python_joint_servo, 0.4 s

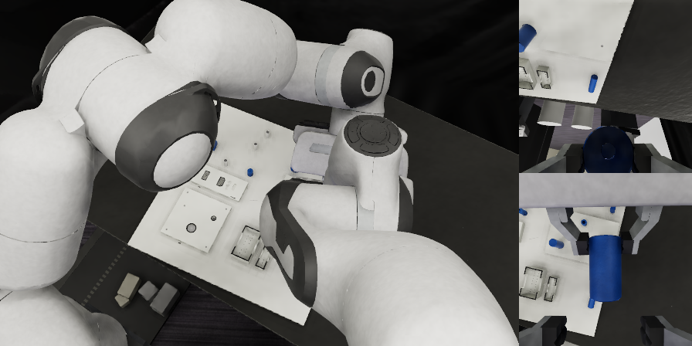R joints 5 -4 24 -148 3 143 52, 385 -36 201, -1 0 -100, 34 -94 0, 54. L joints -9 34 -11 -103 -26 93 15, 446 -14 163, -73 -28 -62, 36 -93 0, 32. Camera 37 -89 1035, 38 23 -89, 52 -86 0
right.servo_j([0.087, -0.072, 0.426, -2.575, 0.045, 2.497, 0.910])
right.gripper.move(0.054)
left.servo_j([-0.161, 0.590, -0.190, -1.794, -0.452, 1.631, 0.264])
left.gripper.move(0.032)

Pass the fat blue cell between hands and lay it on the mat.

right.servo_j([0.089, -0.071, 0.429, -2.592, 0.047, 2.515, 0.919])
right.gripper.move(0.034)
left.servo_j([-0.149, 0.576, -0.189, -1.818, -0.446, 1.636, 0.277])
left.gripper.move(0.000)
